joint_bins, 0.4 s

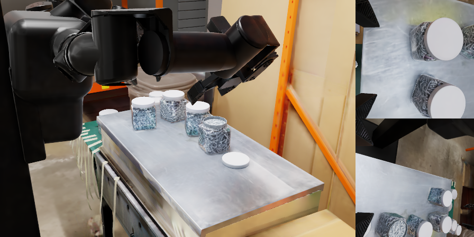R joints -46 -107 45 -112 -56 -6 85, 293 -323 446, -11 68 -72, 99 17 0, 103. L joints -105 79 -110 -106 31 20 -68, 417 315 278, -1 -42 -91, -100 -1 1, 103. Camera -245 -1157 813, 44 81 -39, 88 -48 0

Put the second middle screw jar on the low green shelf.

128 128 128 128 128 128 128 255 126 106 134 116 144 158 143 255
